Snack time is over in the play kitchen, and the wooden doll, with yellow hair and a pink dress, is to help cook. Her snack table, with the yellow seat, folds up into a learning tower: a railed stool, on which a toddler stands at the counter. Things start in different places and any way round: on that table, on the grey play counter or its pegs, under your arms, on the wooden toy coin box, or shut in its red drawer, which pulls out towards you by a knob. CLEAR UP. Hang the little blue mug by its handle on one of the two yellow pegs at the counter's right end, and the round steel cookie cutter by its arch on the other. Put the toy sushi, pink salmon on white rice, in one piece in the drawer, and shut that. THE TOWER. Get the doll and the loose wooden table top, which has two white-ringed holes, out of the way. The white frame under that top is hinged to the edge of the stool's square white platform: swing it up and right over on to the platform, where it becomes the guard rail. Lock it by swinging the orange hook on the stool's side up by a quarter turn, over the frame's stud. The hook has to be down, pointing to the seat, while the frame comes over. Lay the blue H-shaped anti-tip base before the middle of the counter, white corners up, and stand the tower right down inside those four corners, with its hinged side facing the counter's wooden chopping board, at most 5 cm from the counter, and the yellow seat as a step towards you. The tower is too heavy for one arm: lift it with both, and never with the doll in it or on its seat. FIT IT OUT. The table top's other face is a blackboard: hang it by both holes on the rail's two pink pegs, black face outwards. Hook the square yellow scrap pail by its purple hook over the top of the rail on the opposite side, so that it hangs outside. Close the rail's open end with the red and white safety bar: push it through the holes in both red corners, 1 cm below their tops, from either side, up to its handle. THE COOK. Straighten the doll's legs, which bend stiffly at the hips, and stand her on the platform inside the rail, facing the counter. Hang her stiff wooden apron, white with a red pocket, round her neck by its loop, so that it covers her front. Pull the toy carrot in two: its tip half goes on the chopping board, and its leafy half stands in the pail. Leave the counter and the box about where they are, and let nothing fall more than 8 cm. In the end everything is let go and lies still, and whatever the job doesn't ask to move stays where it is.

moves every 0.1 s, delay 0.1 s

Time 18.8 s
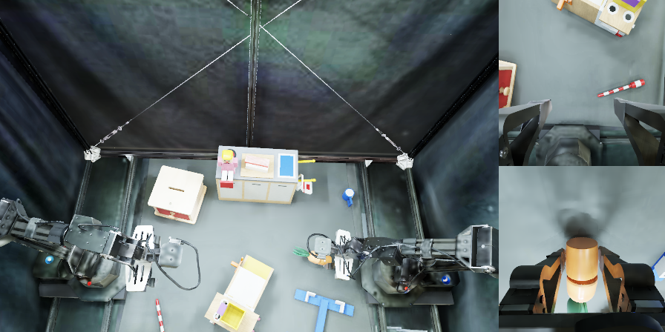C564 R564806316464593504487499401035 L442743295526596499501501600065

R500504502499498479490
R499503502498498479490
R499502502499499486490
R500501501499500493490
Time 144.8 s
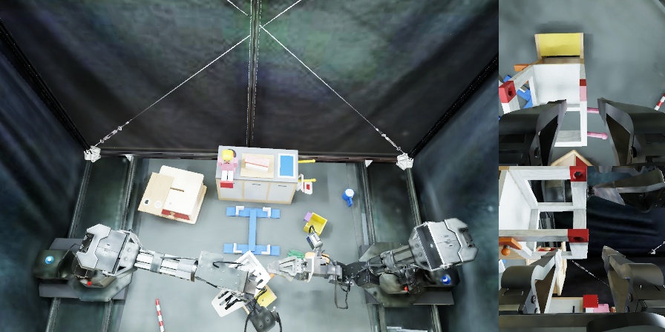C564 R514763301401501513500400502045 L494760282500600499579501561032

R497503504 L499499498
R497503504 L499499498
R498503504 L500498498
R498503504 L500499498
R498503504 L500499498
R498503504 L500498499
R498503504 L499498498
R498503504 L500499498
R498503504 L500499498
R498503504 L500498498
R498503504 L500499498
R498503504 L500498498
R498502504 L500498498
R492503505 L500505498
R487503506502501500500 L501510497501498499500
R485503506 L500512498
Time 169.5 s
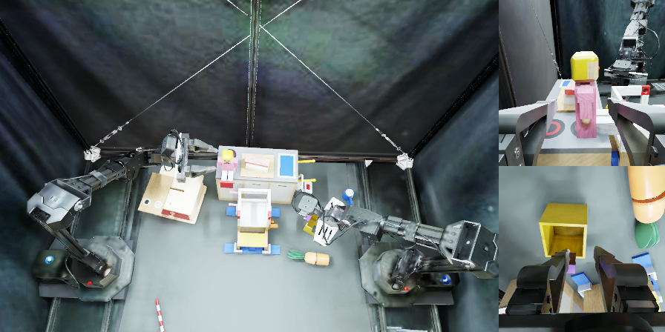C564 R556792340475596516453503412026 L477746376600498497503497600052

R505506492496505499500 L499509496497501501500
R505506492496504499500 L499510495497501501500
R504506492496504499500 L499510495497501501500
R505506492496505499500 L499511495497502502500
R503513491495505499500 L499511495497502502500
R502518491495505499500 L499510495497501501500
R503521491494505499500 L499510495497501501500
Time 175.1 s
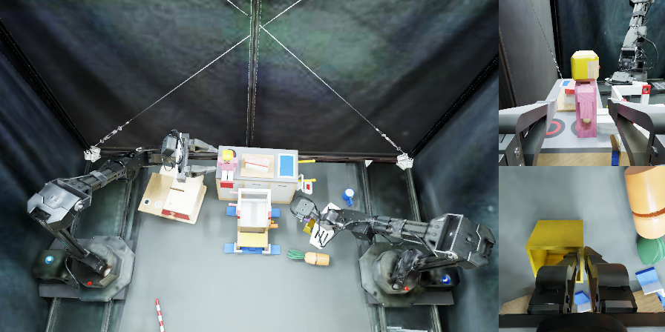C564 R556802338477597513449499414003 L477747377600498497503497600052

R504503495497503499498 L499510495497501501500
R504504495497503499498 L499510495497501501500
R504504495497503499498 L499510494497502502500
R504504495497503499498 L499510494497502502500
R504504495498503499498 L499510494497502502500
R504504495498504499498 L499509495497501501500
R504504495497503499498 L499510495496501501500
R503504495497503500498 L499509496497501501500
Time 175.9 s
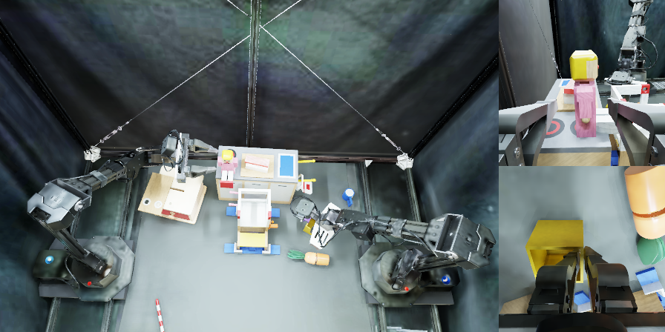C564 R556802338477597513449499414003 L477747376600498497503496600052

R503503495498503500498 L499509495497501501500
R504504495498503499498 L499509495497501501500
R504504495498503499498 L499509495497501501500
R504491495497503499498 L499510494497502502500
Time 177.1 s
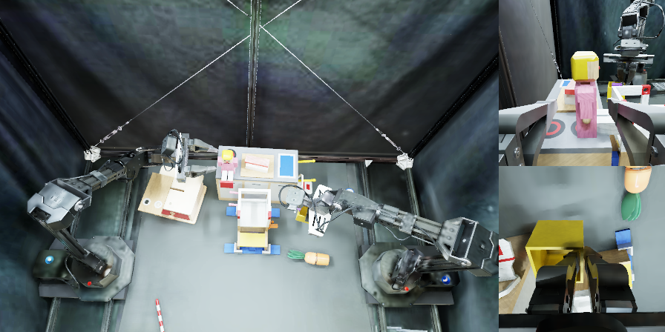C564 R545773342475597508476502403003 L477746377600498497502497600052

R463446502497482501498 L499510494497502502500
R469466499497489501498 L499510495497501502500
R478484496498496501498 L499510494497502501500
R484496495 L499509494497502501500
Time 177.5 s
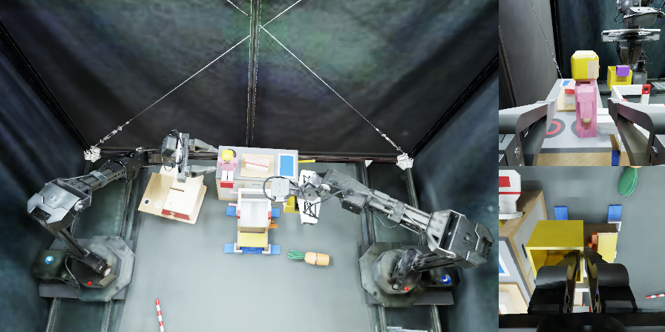C564 R534758344475597502495501400003 L477747377600498497502497600052

R487498496 L499509494497502501500
R489498497 L499508495497501501500
R489498497498502501498 L499509495497501501500
R489498496498502502498 L499510495497501501500
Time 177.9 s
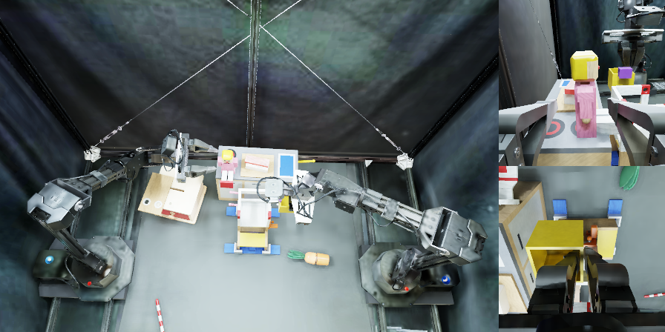C564 R531758344475597502497502400003 L477747377600498497503497600052

R491498496498502502498 L499509495497502501500
R493497496498502502498 L499509494497502501500
R495496496498502502498 L499510495497501502500
R496496495498502501498 L499510495497501502500
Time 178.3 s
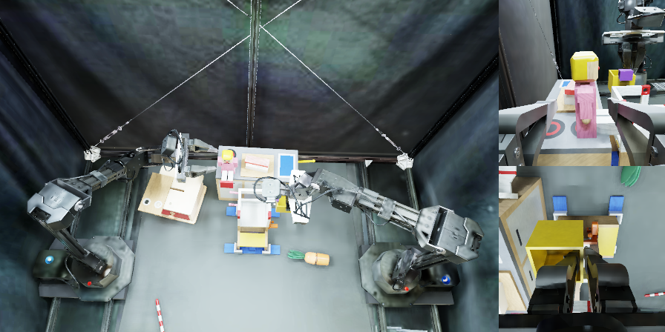C564 R529759344475597502498502400003 L477746377600498497503497600052

R496497495497502501498 L499509495497501501500
R497497495498502501498 L499509494497502501500
R497497494498502502498 L499510494497502501500
R497496495498502502498 L499509493497502501500
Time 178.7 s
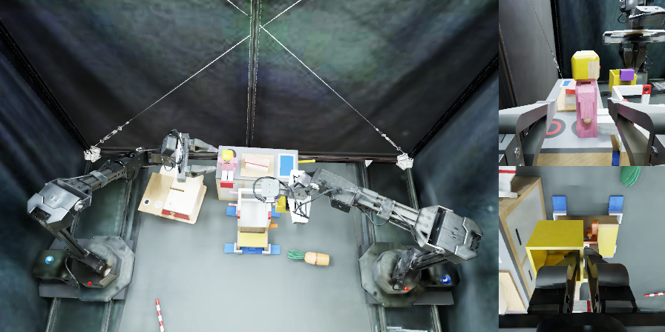C564 R529759344475597502498501400003 L477747377600498498502497600052

R498497495498502501498 L499510495497502502500
R498496495498502501498 L499509494497502501500
R498497495498502501498 L499509494497502501500
R497497495498502502498 L499509494497502501500
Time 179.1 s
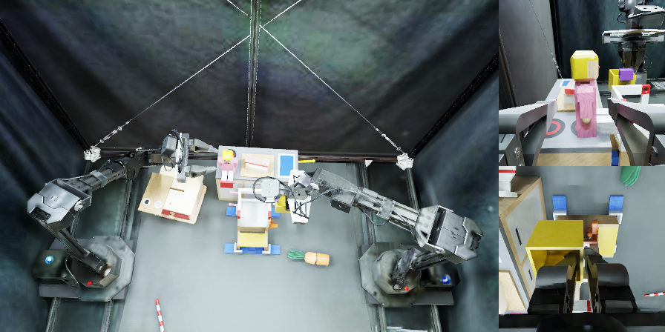C564 R529759344475597502498501400003 L477747376600498497503496600052

R497497495498502502498 L499509495497501501500
R497496495498502502498 L499510495497501501500
R498496494497502501498 L499509495497501501500
R498496495497502501498 L499510494496502502500
R498496495498502501498 L499510495497501502500
R498497496498502502498 L499510495497501501500
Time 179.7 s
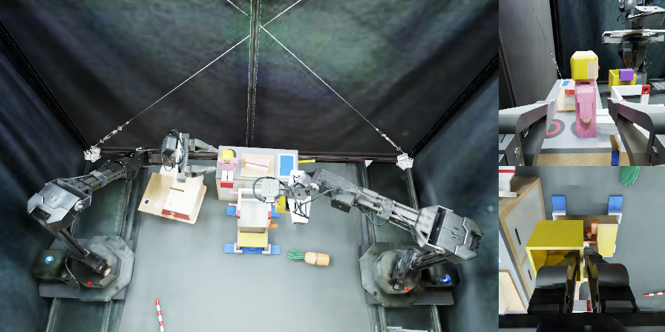C564 R529759344475597502498501400003 L477747377600498497503497600052

R497497496498502502498 L499509494497502501500
R498497496498502502498 L499509494497502501500
R498497496498502501498 L499509494497502501500
R498497496498502501498 L499509495497502501500
R498497496498502501498 L499510495497501502500
R491499496498503501498 L499510495497501501500
R485502497498503502498 L499509495497501501500
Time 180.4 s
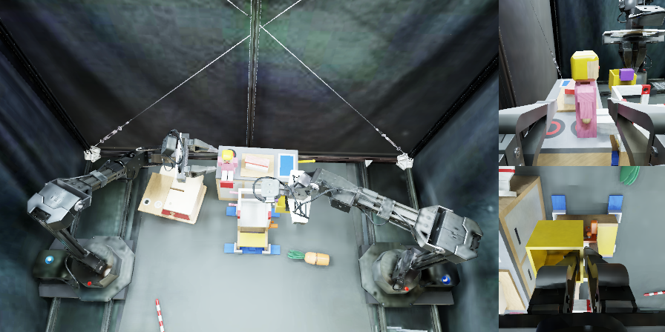C564 R528759344475597502498501400003 L477747377600498497503497600052

R486506496498503502498 L499509494497502501500
R490509496498503502498 L499510494497502501500
R495509496498503501498 L499510494497502501500
R498507495498502501498 L499510494497502502500
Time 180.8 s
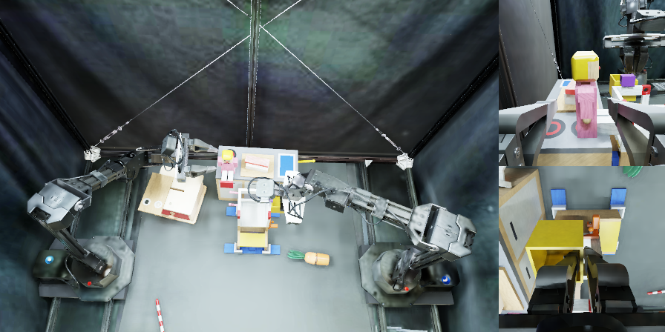C564 R525761344474596502497501400003 L477746377600498498502497600052

R499507494 L499510494497502502500
R499508494498502501498 L499510495497501501500
R499509493498502501498 L499509495497501501500
R499509493497502501498 L499509495497501501500
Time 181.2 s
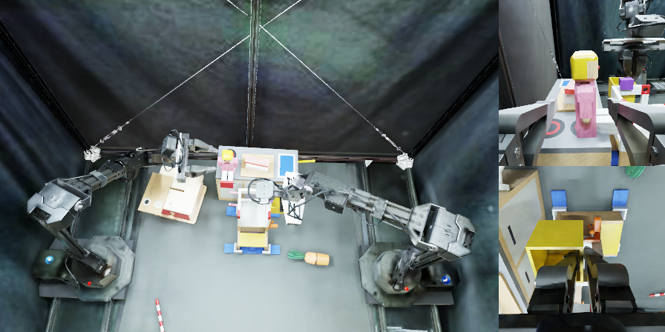C564 R525764345474596503496502400003 L477747377600498497503497600052

R500509493497502501498 L499510494497502502500
R500506494497502500498 L499509495497501501500
R500504494 L499509494497502501500
R500502494 L499510495497502501500
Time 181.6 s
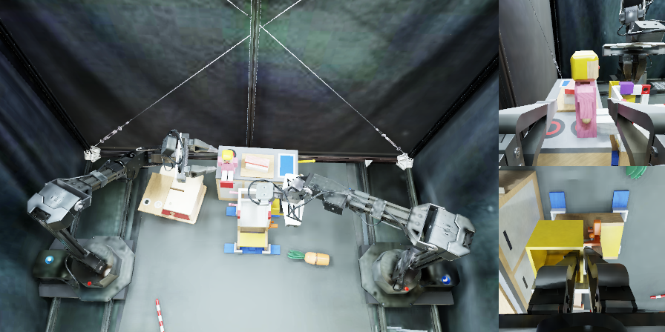C564 R525766344473596502496501400003 L477747377600498497503497600052

R500501494 L499509495497502501500
R500501494 L499510495497501502500
R500501494 L499510495497501502500
R500500495 L499510495497501501500
R500501494 L499509494497502501500
R500501494 L499509494497502501500
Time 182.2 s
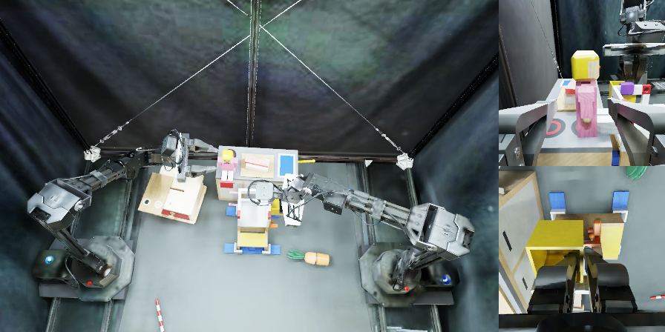C564 R525766344474596502496501400003 L477747377600498498502497600052

R500500494 L499509494497502501500
R500501494 L499509494497502501500
R500500494 L499510495497501501500
R500501494 L499510495497501501500
R500500494 L499510494497502501500
R500500495 L499510495497502502500
R500500494 L499510495497502502500
R500500494 L499510495497501502500
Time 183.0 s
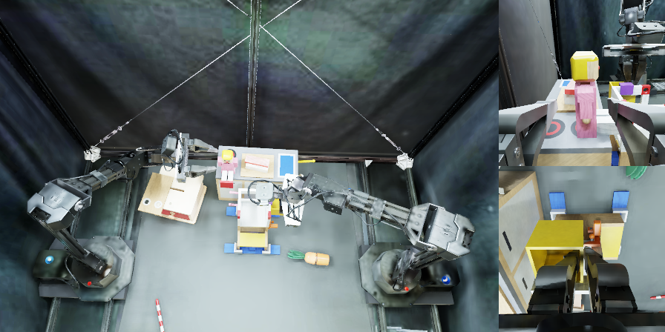C564 R525766344474596502496501400003 L477747376600498497503496600052

R500501495 L499508495497501501500
R500500495 L499509495497501501500
R500500494 L499509495497502501500
R500500495 L499509494497502501500
R500501494498501501517 L499508494497502501500
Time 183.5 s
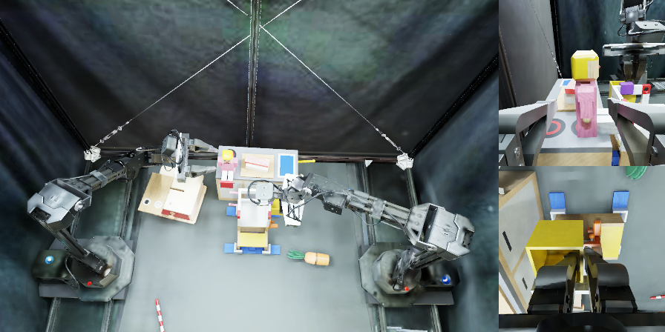C564 R525766344474596502496501400003 L477747377600498497502496600052

R500500494498501501517 L499509495497501501500
R500500494498502501513 L499510494497501501500
R500500494 L499509494497502501500
R500499494 L499510494497502502500
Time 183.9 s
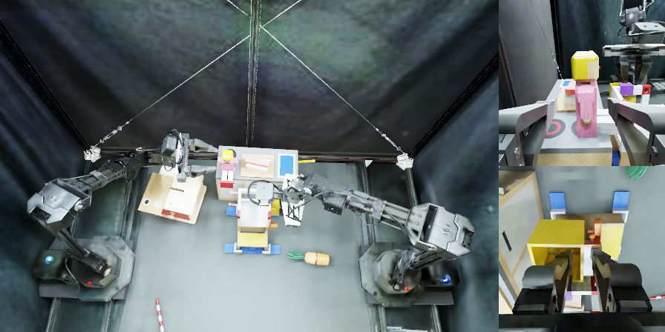C564 R525767344473596503496502400019 L477747377600498498502496600052

R500499494 L499510494497502501500
R500499493 L499509495497501501500
R500498495 L505510494496502501500
R501498496 L510512493496502502500
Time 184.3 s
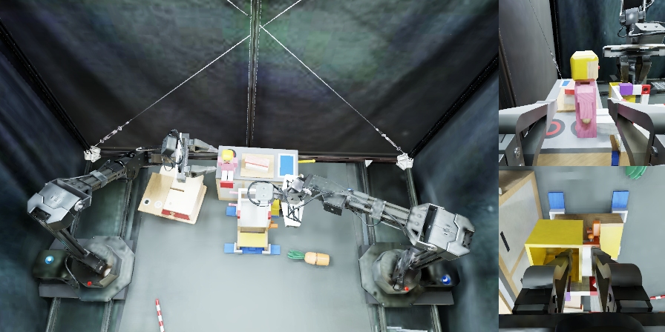C564 R525767344473596502496501400019 L477747377600498497503496600052

R500498496 L513513493496502502500
R500498496 L509511494496502501500
R500498496 L507511495496501501500
R501497496 L506511495496501502500
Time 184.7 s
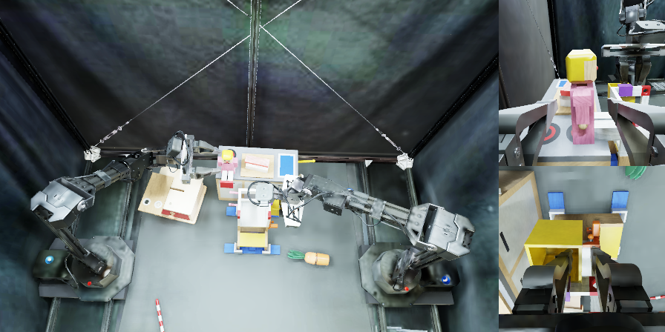C564 R525767344473596502496501400019 L480747375600499496504497600052

R500497496 L507511496497501502500
R500498497 L508511495497502502500
R500499497 L508511495496502501500
R500499497 L506511495496502501500
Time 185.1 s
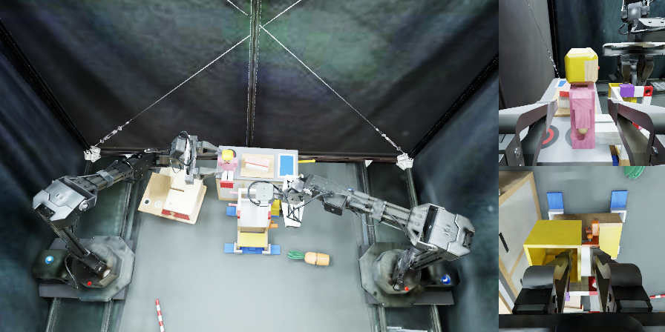C564 R525767344473596502495501400019 L483748375600499496504498600052

R500499497 L503511494497502501500
R500499497 L501510496497501502500
R500499497 L500509496497501501500
R501499497 L500509495497501501500
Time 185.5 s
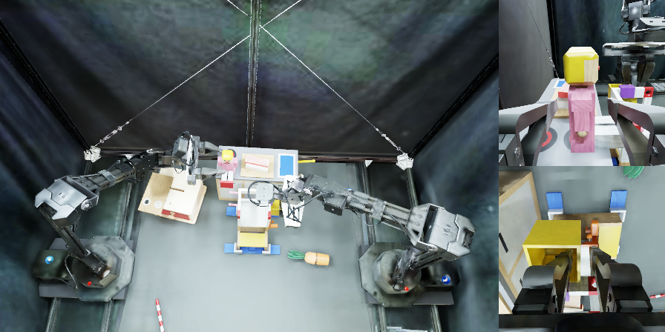C564 R525767344473596502495500400019 L484749375600499496504499600052

L499509495497501501500
L499509495497502502500
L499510495497502502500
L499509496497501501500
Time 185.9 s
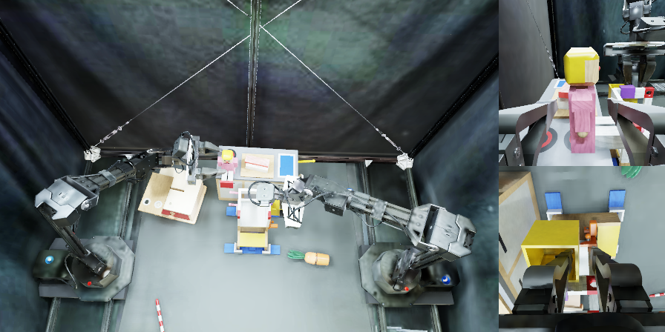C564 R525766343473596501495500400019 L485749375600499496504499600052

L499509496497501501500
L499509496497501501500
L499510495497501501500
L499510495497502502500
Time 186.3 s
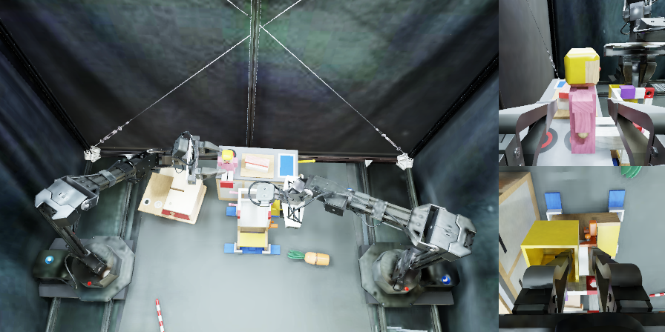C564 R525766343473596501494500400019 L485748375600499496504499600052

L499511495497502502500
L499510495498502502500
L499510496497501501500
L499510495497501501500
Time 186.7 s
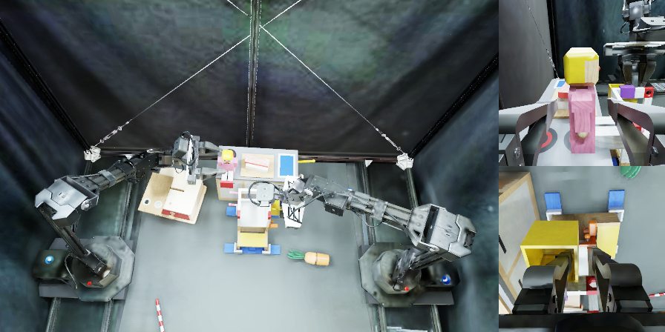C564 R525766343473596501494500400019 L485748375600499496504499600052

L499509495497501501500
L499510494497502502500
L499511494497502502500
L499510495497502501500
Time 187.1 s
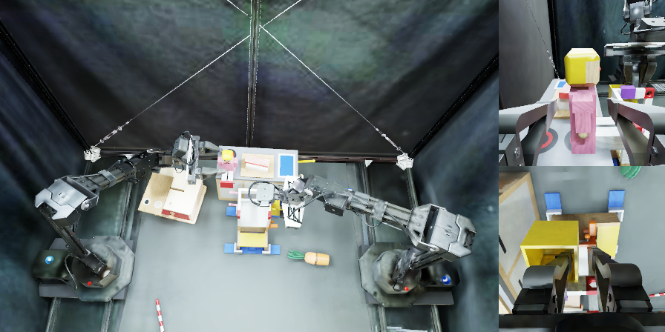C564 R525766343473596501494500400019 L485748375600499496504499600052

L499510495497501501500
L499510495497501501500
L499510495497501502500
L499510495497502502500
L499510494497502502460
